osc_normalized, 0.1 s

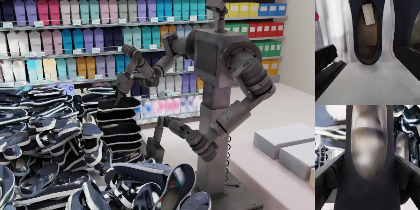R 570 -59 447, 46 0 -89, 0 -100 0, 53. L 427 154 88, 20 0 -98, -1 -100 0, 91. Camera 943 1675 1068, -32 -88 -34, -94 34 0

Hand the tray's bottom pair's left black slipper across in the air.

[-0.002, 0.001, -0.035, 0.000, 0.000, 0.000, 0.74, 0.007, -0.002, -0.032, -0.001, 0.000, 0.004, -0.82]
